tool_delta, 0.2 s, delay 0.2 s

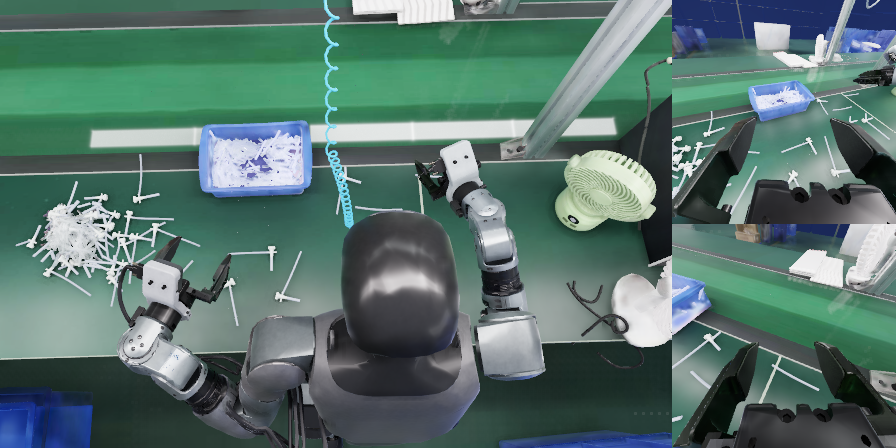R 183 876 409, -35 44 83, 91 -3 41, 62. L -207 797 211, 36 25 90, 93 -6 -36, 82. Camera 965, 0 95 31, 100 0 0

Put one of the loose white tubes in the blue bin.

R484443495550464469473
